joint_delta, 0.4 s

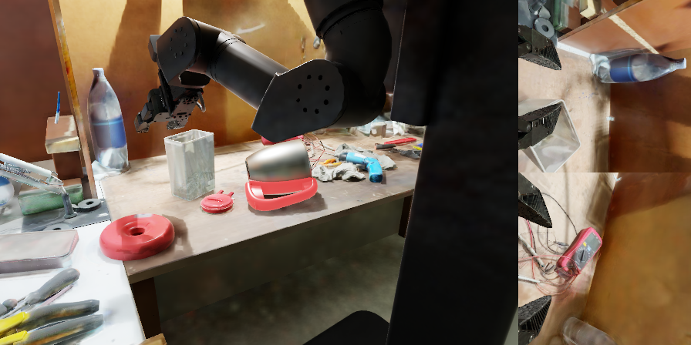R joints 7 -8 -19 -115 10 46 41, 484 -339 168, 78 22 -59, 26 -97 -2, 95. L joints 29 1 18 -143 -3 53 -21, 389 321 200, 82 -1 -57, -3 -100 -2, 53. Camera -434 573 410, 77 -52 -37, -56 -83 0

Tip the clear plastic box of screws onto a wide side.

L518500370468581512755493
